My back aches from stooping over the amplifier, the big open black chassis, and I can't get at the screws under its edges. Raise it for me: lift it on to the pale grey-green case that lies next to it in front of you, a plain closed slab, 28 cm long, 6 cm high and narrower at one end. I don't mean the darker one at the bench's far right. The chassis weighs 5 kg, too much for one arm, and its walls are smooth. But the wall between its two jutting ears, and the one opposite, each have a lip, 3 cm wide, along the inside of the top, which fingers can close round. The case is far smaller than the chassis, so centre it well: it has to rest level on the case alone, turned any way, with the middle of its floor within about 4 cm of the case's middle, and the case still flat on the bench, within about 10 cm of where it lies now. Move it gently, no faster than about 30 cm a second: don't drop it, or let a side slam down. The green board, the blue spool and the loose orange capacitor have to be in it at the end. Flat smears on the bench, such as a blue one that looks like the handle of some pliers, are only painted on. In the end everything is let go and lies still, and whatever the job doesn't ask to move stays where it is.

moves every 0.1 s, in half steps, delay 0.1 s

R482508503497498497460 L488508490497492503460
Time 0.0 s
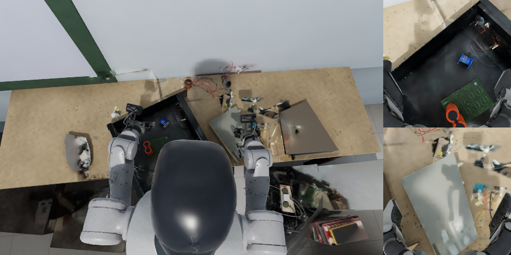C571 R569757345497556583600499505121e569754222 L446757355521558578597498475121e427750232

R465516504493494496460 L475516476496486505460
R442522506490490497463 L469526463493480505463
R435526508490490494482 L460530458490476505482
R438524508491490495492 L466526460490480505493
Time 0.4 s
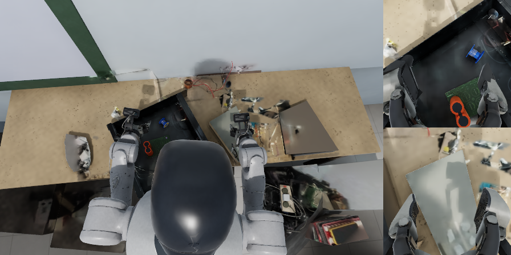C571 R560761346495561579599495510074e568754225 L439761349507562578599501490074e428749227

R437524506491490495500 L466526460490478505500
R434526507490490494500 L461530456489476507500
R435524508490490494500 L465530457490478505500
R437524509491490492500 L464528459490478505500
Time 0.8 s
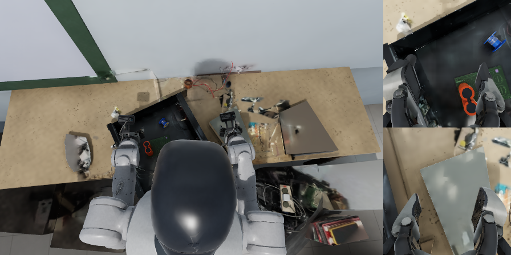C571 R548766347493566574598491518072e566755230 L430766341492567574600506506073e431748220

R433526508492490491500 L461530456489476507500
R434524507491490492500 L464528459490478505500
R434524507491490492500 L465528457489478504500
R433524508492488491500 L460530455488476505500
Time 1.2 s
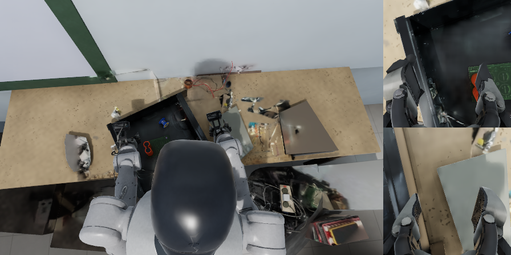C571 R535771348493571570596486525072e562755236 L422772332477571566597511522073e434747215

R434526507492488491500 L461528459489478504500
R439522506492490491500 L464528462490480502500
R448520505494490492500 L465524464492480503500
R454516505495492493500 L472522468492484503500
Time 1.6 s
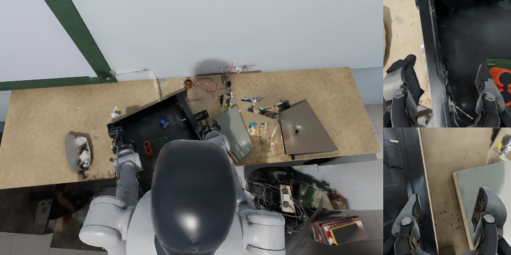C571 R523776350492575565593481533072e558754241 L415776325465575557592515536073e437746213

R465514504495494493500 L478518476493488502500e524498497
R469510502497494495500 L480514480493490502500e524500500
R476508503 L485512484494490500500
R480506502497498497500e476498503 L488508487497492500500
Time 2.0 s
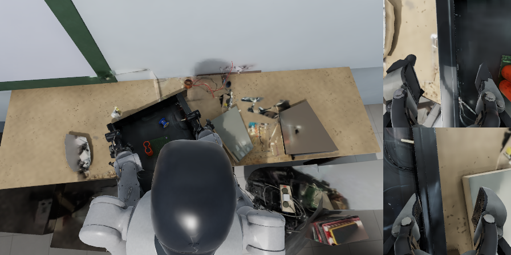C571 R518778350493577563590478537072e554754244 L411779321460576551589518542073e440746212

R483506501497498497500e475498502 L489508488497494500500
R483506501 L489508488496494502500
R486506501498498499500 L491508489496494502500
R486504501500496497500 L491506492
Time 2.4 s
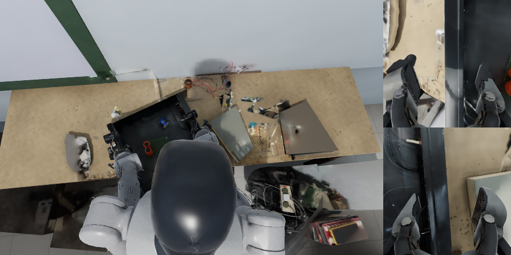C571 R515779350493578562590477538072e552753245 L409780319458577548587520545073e441745212

R487504502 L491506492497496500500
R493502502 L494504495
R496500502e489500498 L497502497
Re489500498
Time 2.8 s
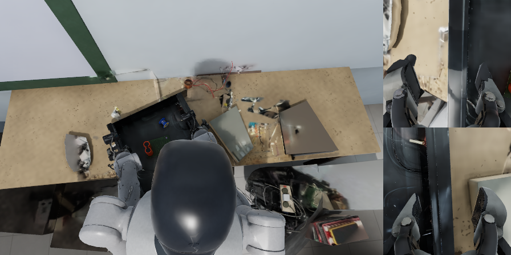C571 R514780351493578562589476539072e551753245 L408781318457578546586521546073e441746212

hold
hold
hold
R500518500 L501518498
R502534501 L503534500
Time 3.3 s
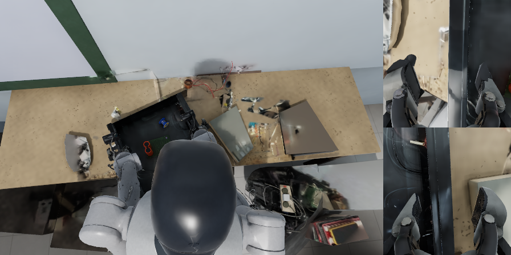C571 R513781351493578563589477539072e550753244 L408782318457577546586521546073e441745212

R506546500 L505544497
R508544499 L507542498
R507538498 L507538498
R504530498 L506530500
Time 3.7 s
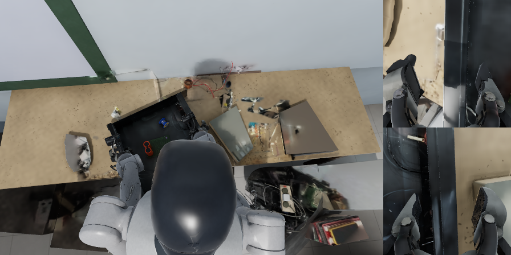C571 R514789351493578563589477539072e551753243 L408790318456577546586521547073e441745211

R503520500 L506520500e483500496
R503516500 L504516501e481500497
R504516501 L503516500
R503516500 L503516500
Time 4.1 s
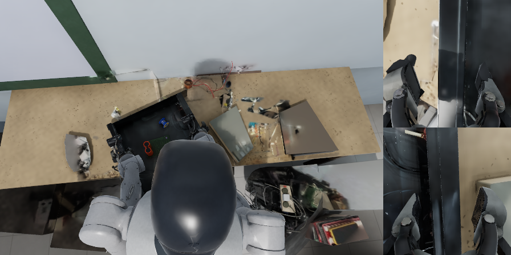C571 R514792351493578562589477540072e551754243 L409793318457578546586521547073e440745211

R503516500 L503514500
R503516500 L504514501
R504514498 L504512501
R504508498 L504508501
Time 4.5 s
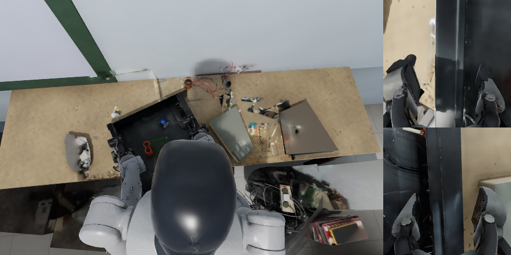C571 R514795351493578562589477540072e551754242 L409796317456578546586521547073e440745211

R503504500 L504502501
hold
hold
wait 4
R500500500498498499494 L500500500501498498494
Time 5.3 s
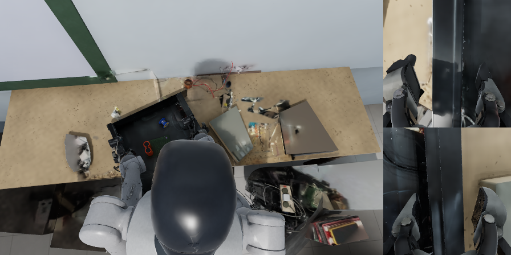C571 R514795351493578562589477539072e552754242 L409796318457578546586521546073e440745211

R500500500498498499494 L500500500501498498494
R500498500500500500487 L498500499500500500487
R500500500500500500487 L497500500502500501487
R500500500500500500487 L497500500500500500487
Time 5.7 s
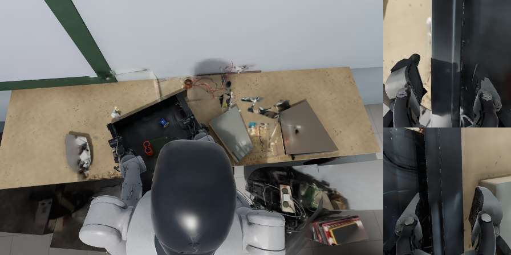C571 R514796351493578562589477540058e552754242 L410796318457577546586520547059e440745210

R500500500500500500487 L498502499500500500487
R500500500500500500487 L498500499500500500487
R500500500500500500487 L500500500500500500487
R500500500500500500487 L500502500500500500487
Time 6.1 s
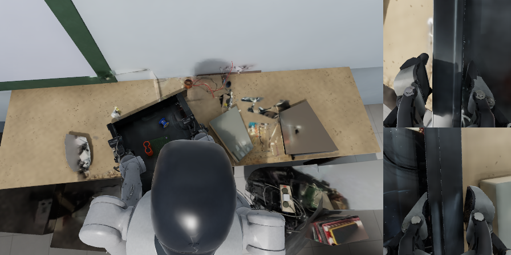C571 R515795351493578562589476539041e552754242 L409796318456577546586520547042e440745210

R498500499500500500487 L502502501500500500487
R496500499500498500487 L503502500500500500494
R494500498499498502487 L503502500500500500494
R496500499499498502494 L502502501500500500494
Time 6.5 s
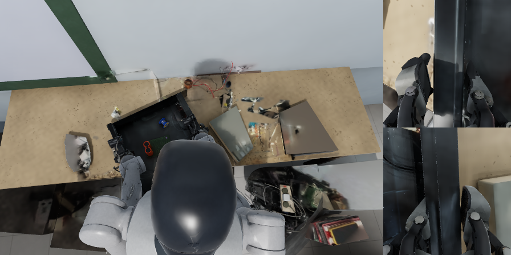C571 R515795352494578562589476539035e552754242 L409796318456577546586520547042e440745210

R496500499500498500494 L502502501500500500504
R496496499500500500494 L503496500
R496492499500500500504 L503492500
R496488499 L502488501
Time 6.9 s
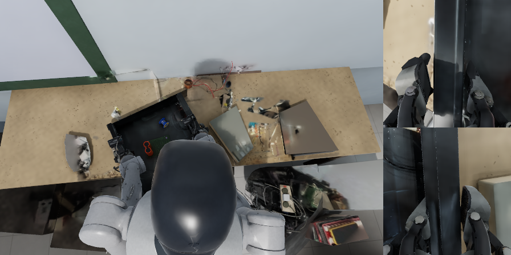C571 R515795351493578562589476540035e552754242 L409796317456578546586520547042e440745210

R497482500 L503484503
R496480502 L503482505
R495476506 L502480507502502501504e489500501
R495478509 L500486506502502501504e489500501
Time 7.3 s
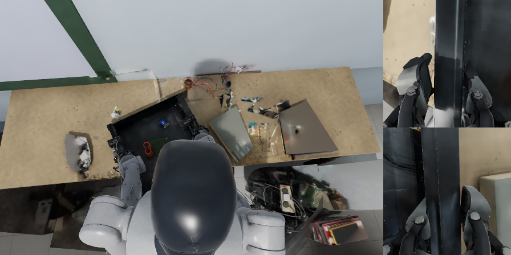C571 R515795350494580560589477540034e552754242 L409795316457578544586521547039e439745210

R495480512 L501488508
R495480512 L501488508
R495480512 L501488508
R495480512 L501488508
R495480512 L501488508
R495480512 L501488508
R497482510 L501488508
R497484510 L499490507
R495484509 L499490507
R495484509 L499490507
R495486509 L499490507
R495486509 L499490507
R495486509 L499490507
R495486509 L499490507
R495486509 L499490507
R495486509 L499490507
R495486509 L499490507
R495486509 L499490507
R498480509504500501490 L499486507503500500490
R498476509 L498480506
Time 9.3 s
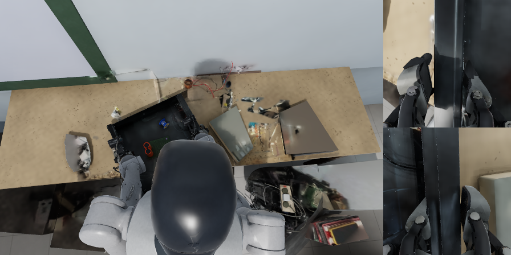C571 R515794350494580560589476540034e552754242 L409795316457579544586521546038e438745210

R498470511 L496474507
R498468511 L494470508
R498468511 L494470508
R498470511 L491472508
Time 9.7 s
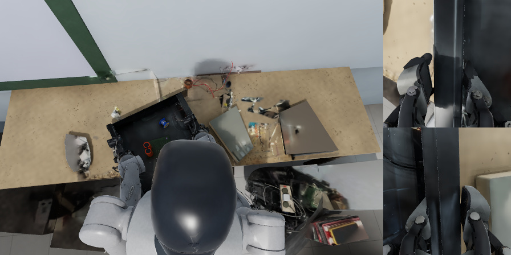C571 R515791350494580560588476540034e552754243 L410792316458579544586520546038e438745210

R499476510 L492480506
R499482510 L492486506
R499486510 L492488506
R499486510 L492488506
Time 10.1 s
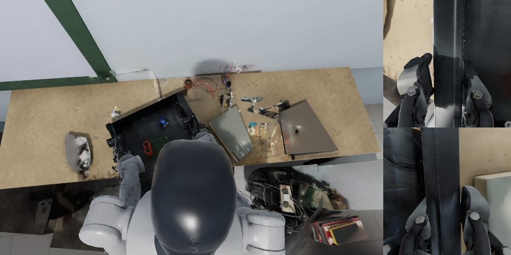C571 R515790350494580560588476540034e552754243 L410791316458579544586520546038e438745210

R499486510 L490488505
R499486510 L490488505
R499486510 L492488506
R499486510 L492488506
R501486508 L492488506
R501486508 L492488506
R499486510 L492488506
R499486510 L492488506
R499486510 L492488506
R501476508 L489478507
R501464508 L489466507
R501446511 L489448507
R501434514 L489436509505498504490
R514430512506502502490 L497432519506502505490
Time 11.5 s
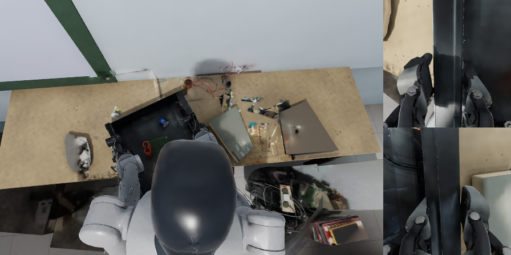C571 R515784350494580560588477541034e551753244 L410784315458580544587520546037e439745211

R528432508506506502490 L506434524506504502490e522508524
R551446502504512501490e494502492 L524446534506508502490e532510530
R568458498504514501490e496504483 L539460541504510501490
R551478496503512500490 L525476529504506501490
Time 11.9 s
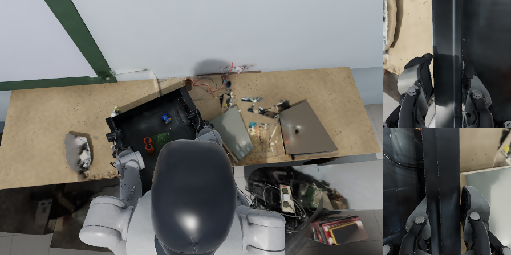C571 R523774349496579561591477536034e551753244 L416775321461579547589520540037e442747215

R551490493503512500490 L525486529503508503490
R566494488503514500490 L537490537503510503490e525506526
R565492492503514500490 L537490537503510503490e528504526
R565490492503514500490e494502476 L540490537504510501490
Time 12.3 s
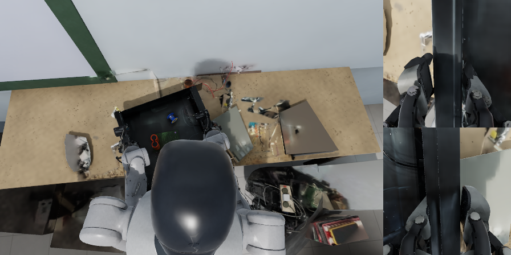C571 R533774346501579561593477529034e551754239 L424775326464579550592520534037e444748220

R570492489503516500490e489502472 L545488543503512503490
R563492491503514500490 L540490539503512503490
R535492499504508498490e498500490 L515490523503504503490e493504518
R541494495504510498490 L520490525503506503490
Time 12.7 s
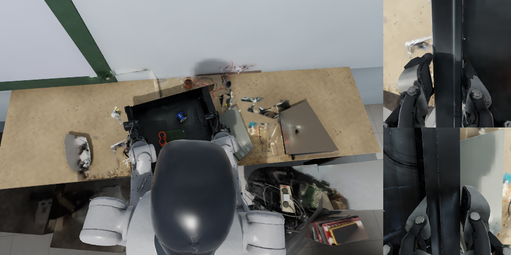C571 R542774344505579560595477522035e551755235 L432775331468579553594520527037e447749225

R562494490503514500490 L541490538503512503490
R563490491504514498490 L541488538504512501490
R537490497504508498490e491500492 L517490523e500504518
R541492495504510498490e485500490 L523490528503506503490
